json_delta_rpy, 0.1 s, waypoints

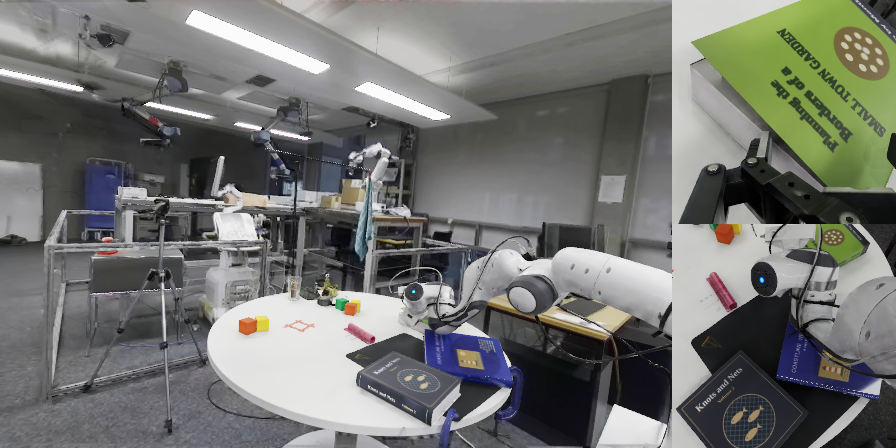R 826 -331 53, 32 -77 -55, -79 -53 29, 87. Camera 68 939 549, 73 -67 -7, -67 -74 8

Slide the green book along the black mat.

{"arm": {"position": {"x": -8.1, "y": -13.0, "z": 23.4}, "rotation": {"roll": 0.6, "pitch": 0.6, "yaw": 1.1}}}
